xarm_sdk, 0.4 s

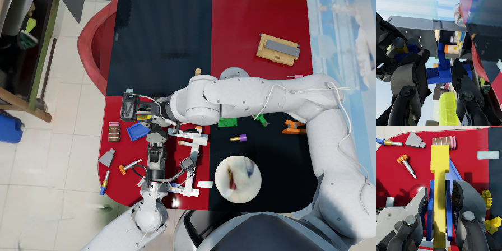R 481 -44 298, 46 53 -71, 73 -68 -3, 26. L 423 -52 257, 73 -69 -1, -9 -8 -99, 24. Camera 253 -33 994, 17 -14 -97, -64 -77 0
right.set_servo_cartesian([481.4, -44.1, 297.8, -177.7, -44.4, 45.6])
right.set_gripper_position(184)
left.set_servo_cartesian([422.7, -52.4, 257.0, -90.6, -7.0, -133.3])
left.set_gripper_position(169)

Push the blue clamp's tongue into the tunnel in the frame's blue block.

right.set_servo_cartesian([481.3, -44.1, 297.7, -177.7, -44.4, 45.6])
right.set_gripper_position(0)
left.set_servo_cartesian([410.5, -39.0, 256.1, -91.0, -7.0, -133.0])
left.set_gripper_position(170)
